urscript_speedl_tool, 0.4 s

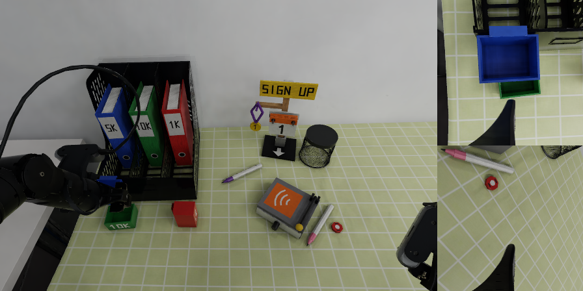R 325 426 174, 6 75 66, 50 -59 63, 83. L -252 452 259, 8 93 36, 100 -7 -5, 76. Camera 591, -3 74 67, 100 5 0

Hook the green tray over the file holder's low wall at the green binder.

speedl(in_tool([0.000, 0.000, 0.000, 0.00, 0.00, 0.00]), a=5) # right
rq_move(45) # right
speedl(in_tool([-0.074, -0.011, 0.102, 0.08, 0.53, -0.09]), a=5) # left
rq_move(63) # left
